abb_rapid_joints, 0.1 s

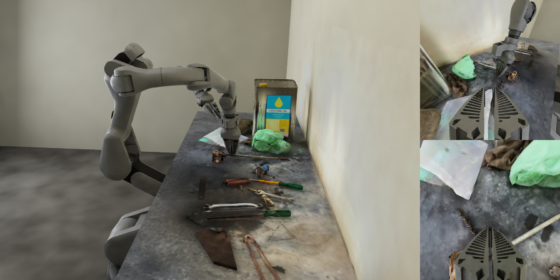R joints 27 4 -115 -72 103 -53 3, 461 175 25, 7 25 -97, 96 -28 0, 6. L joints 131 48 -63 -121 -40 25 -63, 359 368 172, 56 -59 -58, -73 -69 0, 26. Camera 546 -1764 811, -10 93 -34, 99 11 0
T_ROB_R: MoveAbsJ [27.4,4.3,-115.2,-72.1,102.7,-53.5,3.0], vmax, fine, tool0;
T_ROB_R: g_MoveTo 6.0;
T_ROB_L: MoveAbsJ [131.0,47.7,-63.2,-120.8,-40.4,24.7,-62.9], vmax, fine, tool0;
T_ROB_L: g_MoveTo 25.8;

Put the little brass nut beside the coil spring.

T_ROB_R: MoveAbsJ [27.3,4.4,-115.4,-71.8,102.4,-53.3,3.3], vmax, fine, tool0;
T_ROB_R: g_MoveTo 0.0;
T_ROB_L: g_MoveTo 26.3;
